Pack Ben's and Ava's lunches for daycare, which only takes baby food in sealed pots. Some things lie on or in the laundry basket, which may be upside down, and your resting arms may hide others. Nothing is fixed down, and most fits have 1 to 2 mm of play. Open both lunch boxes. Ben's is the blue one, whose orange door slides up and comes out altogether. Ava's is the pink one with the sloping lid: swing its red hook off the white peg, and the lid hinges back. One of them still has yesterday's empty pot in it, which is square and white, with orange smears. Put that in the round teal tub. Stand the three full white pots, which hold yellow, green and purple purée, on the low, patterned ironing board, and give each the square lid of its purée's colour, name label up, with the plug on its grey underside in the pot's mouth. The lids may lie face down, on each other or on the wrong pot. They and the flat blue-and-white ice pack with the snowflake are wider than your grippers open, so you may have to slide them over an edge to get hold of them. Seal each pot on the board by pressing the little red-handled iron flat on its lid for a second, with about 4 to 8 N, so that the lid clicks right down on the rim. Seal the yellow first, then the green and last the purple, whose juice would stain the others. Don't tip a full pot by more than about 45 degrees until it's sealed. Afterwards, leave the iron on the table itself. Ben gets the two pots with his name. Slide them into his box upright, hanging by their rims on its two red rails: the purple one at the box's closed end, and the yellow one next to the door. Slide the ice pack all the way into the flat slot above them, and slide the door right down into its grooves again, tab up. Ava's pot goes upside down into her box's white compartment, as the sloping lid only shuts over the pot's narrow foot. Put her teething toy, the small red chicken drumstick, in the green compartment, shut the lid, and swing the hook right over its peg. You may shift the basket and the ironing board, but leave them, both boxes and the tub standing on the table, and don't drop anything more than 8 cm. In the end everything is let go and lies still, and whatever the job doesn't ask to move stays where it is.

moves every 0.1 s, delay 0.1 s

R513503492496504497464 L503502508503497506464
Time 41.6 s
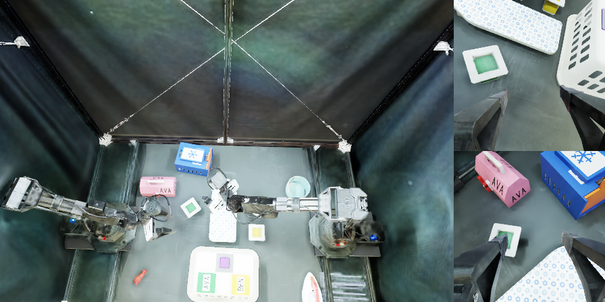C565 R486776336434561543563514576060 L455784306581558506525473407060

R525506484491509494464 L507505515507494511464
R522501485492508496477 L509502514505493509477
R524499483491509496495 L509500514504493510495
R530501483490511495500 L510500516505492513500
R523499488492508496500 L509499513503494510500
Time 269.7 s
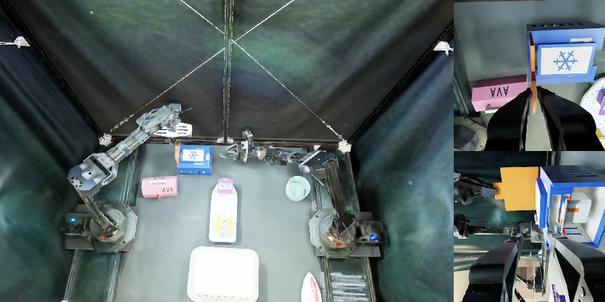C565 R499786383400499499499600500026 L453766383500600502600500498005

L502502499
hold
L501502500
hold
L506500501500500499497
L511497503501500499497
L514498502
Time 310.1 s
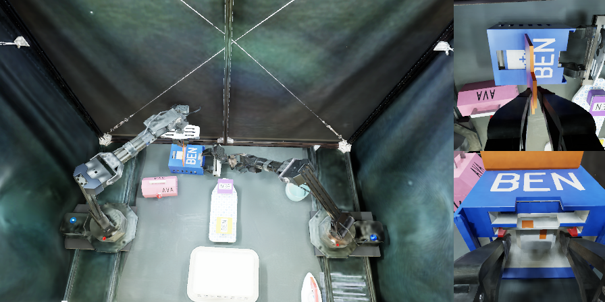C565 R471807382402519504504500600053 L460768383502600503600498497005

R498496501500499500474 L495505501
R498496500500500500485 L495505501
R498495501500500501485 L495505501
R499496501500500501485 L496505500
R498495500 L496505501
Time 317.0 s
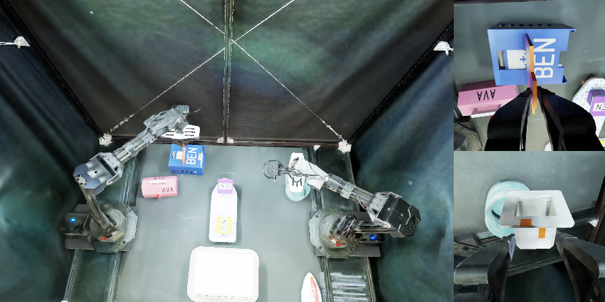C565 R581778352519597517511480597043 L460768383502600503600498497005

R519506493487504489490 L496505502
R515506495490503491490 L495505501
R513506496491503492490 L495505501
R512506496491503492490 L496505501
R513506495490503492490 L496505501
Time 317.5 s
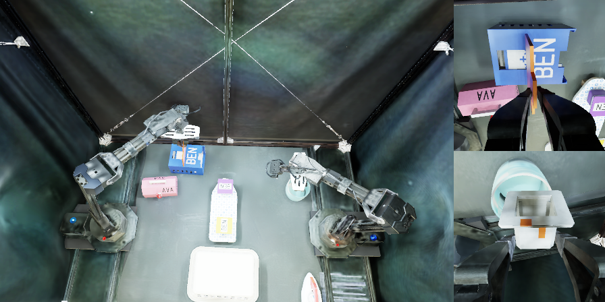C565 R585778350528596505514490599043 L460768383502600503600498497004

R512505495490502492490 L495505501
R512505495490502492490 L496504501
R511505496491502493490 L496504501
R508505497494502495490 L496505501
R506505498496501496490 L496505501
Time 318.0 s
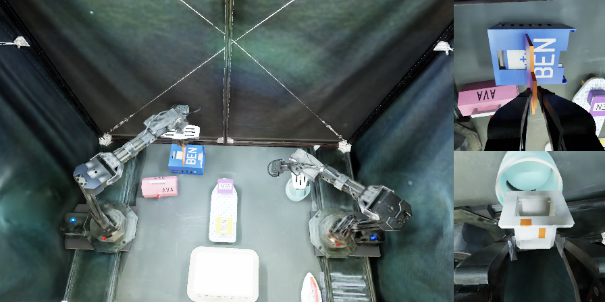C565 R588778349533594495517499598043 L460768383502600503600498497004

R504505498496500496490 L496504501
R504505498496500496490 L496505501
R504505499497500496490 L496504501
R505505498497500497490 L496505501
R504504499498500497490 L496505501
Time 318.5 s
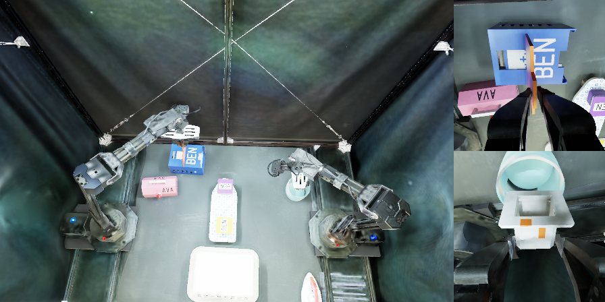C565 R589779348535594493518500598043 L460768383502600503600498497004

R503503499 L496505501
R502502499 L496505501
L496504501
L496505501
L496505501
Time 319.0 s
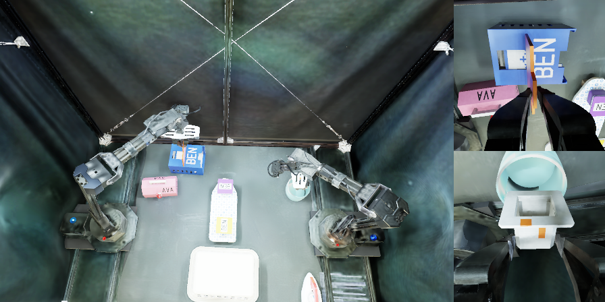C565 R589779348536593492518501598043 L460768383502600503600498497004

L496505501
R503509497500500503490 L496505501
R505518495500501505490 L496504501
R504525496500501504490 L496504501
R503527497499501501490 L496505500
R501525498 L496505501
R501523498 L496504501
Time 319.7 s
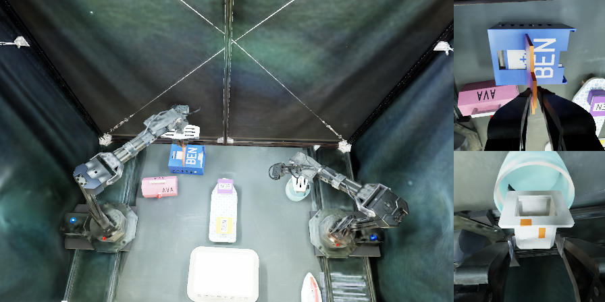C565 R591789347534594491518503598043 L460768383502600503600498497004

R501520498 L496505501
R502517498 L496505501
R502516498 L496505501
R501515498 L496505501
R502511499 L496505501
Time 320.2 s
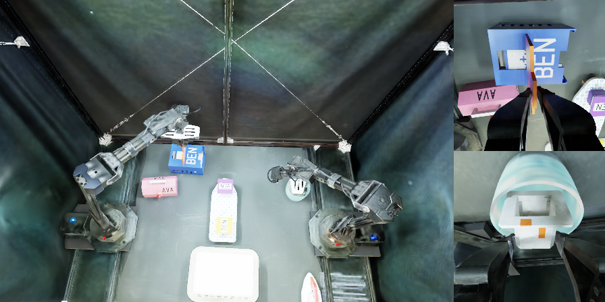C565 R591795347534594491518503598043 L460768383502600503600498497004

R501509499 L496505501
R502509498 L496505501
R502509499 L496505501
R501508498 L496505501
R501505499 L496505501
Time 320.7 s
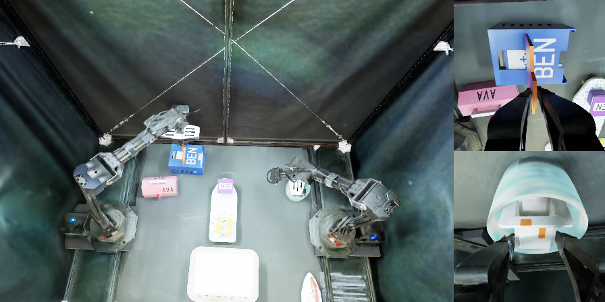C565 R591799347534594491518503598043 L460768383502600503600498497004

R502503498 L496505501
R500501500500501501490 L496505501
R499500501501501501490 L496505501
R499499501501500501514 L496505501
R499499501501500501508 L496505501
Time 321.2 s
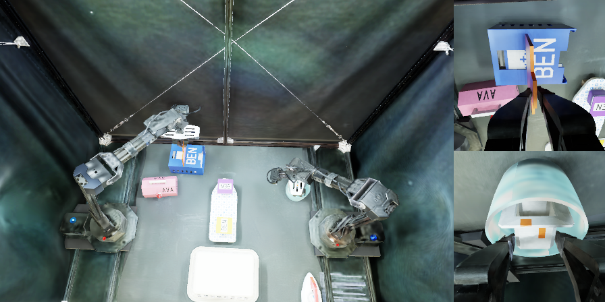C565 R591800347533594491518503598044 L460768383502600503600498497004

R499499501501500501505 L496505501
L496505501
L496505501
L496505501
L496505501
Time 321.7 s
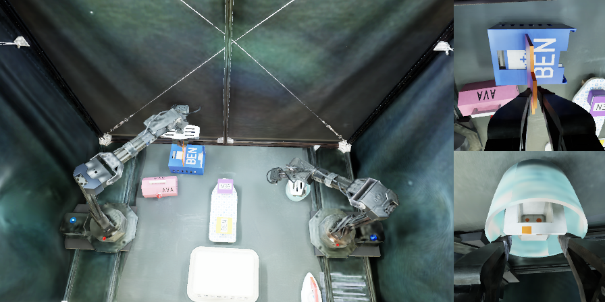C565 R590800348533594491518503598052 L460768383502600503600498497004

L496505501
L496505501
L496505501
L496505501
L496505501
L496505501
L496505501
L496505501
L496505501
L496505501
L496505501
L496504501
L496505501
L496504501
L495505501
L496505501
L496505501
L496505501
L495505501
L496505501
R502485500 L496505501
R503470501501501501500 L496505501
R498471500505499504508 L496505501
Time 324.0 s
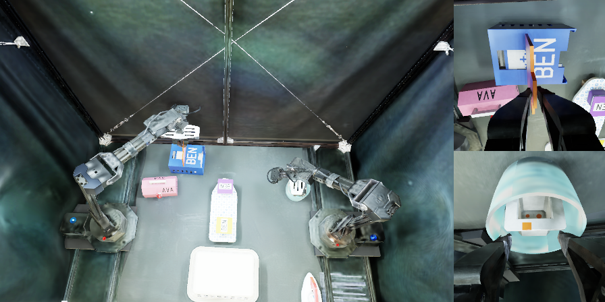C565 R591796347533594492519502598052 L460768383502600503600498497004

R492478500509496507508 L496505501
R486487501513493510505 L496505501
R483493500515491512500 L496504501
R481496501515491513500 L496505501
R480497501515491514500 L496505501
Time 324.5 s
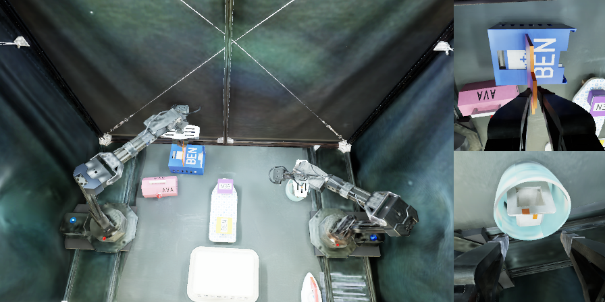C565 R587789347518598512512486598058 L460768383502600503600498497004

R479497501515491515500 L496504501
R479497500514491515500 L496505501
R478497500513492516500 L496505501
R477497501513492516500 L496505501
R475496501512492517500 L496504501
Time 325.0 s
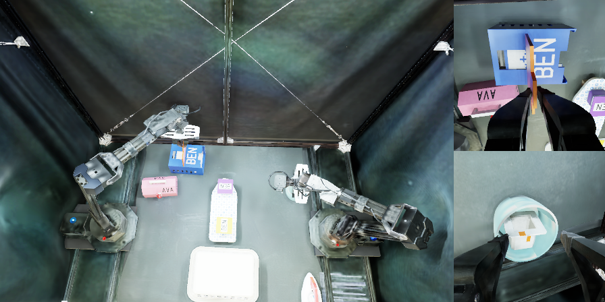C565 R579788348492594534507467594058 L460768383502600503600498497004

R474496500512491517500 L496505501
R472496499511492518500 L496505501
R470496499510492518500 L496505501
R468500499508491518500 L496505501
R466503497506491518500 L496505501
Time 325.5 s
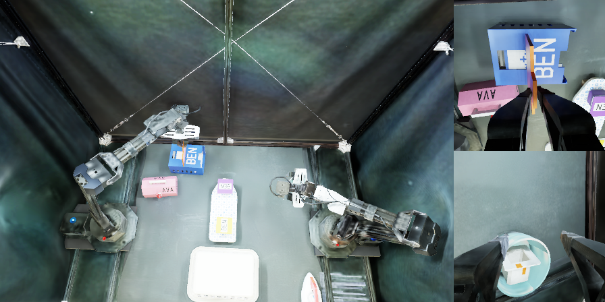C565 R568786348463581546508454588058 L460768383502600503600498497004

R463504498504491519500 L496505501
R461505498502491519500 L496505500
R459507498499492520500 L496505501
R458509499497492520500 L496505501
R457510500493492520500 L496505501
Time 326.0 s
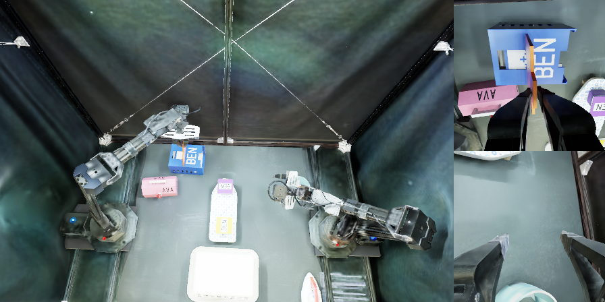C565 R553787347438565543511453588058 L460768383502600503600498497004

R457510500491491519500 L496505501
R471507499495493512500 L496505501
R472506500494494512500 L496505501
R469509500490494514500 L496505501
R466510502487494517500 L496505501
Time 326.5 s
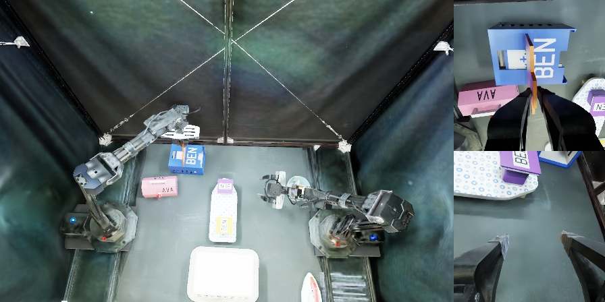C565 R538793346419552527511469594058 L460768383502600503600498497004

R468510502487494517500 L496505501
R477505502491496512500 L496504501
R480504501492496511500 L496505501
R481505501492496510500 L496505501
R481505502491497510500 L496505501
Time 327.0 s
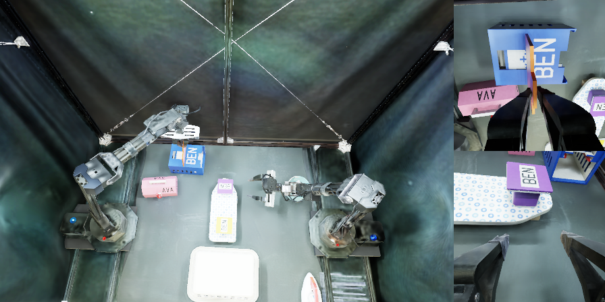C565 R529797346409539514509486599058 L460768383502600503600498497004

R487503502494498507500 L496505500
R489501501496498507500 L496505501
R489502501496498506500 L496505501
R489501500496497506500 L496505501
R489501501496497506500 L496505501
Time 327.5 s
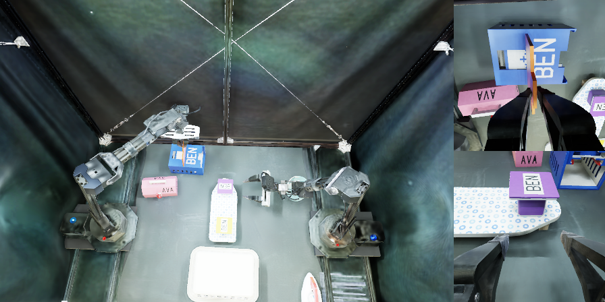C565 R524799345406532508506495600058 L460768383502600503600498497004

R489501501496498506500 L496505501
R490502501495498506500 L496505501
R492500501497498505500 L496505501
R495499502499499503500 L496505501
R496498503 L496505501
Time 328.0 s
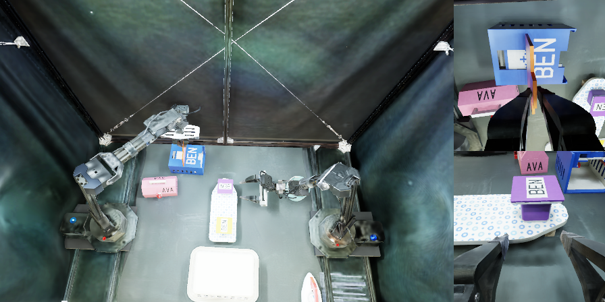C565 R522800345404527503504501600058 L460768383502600503600498497004

R497499502 L496505501
R497499502 L496505501
R497499502 L496505501
R498499501 L496505501
L496505501
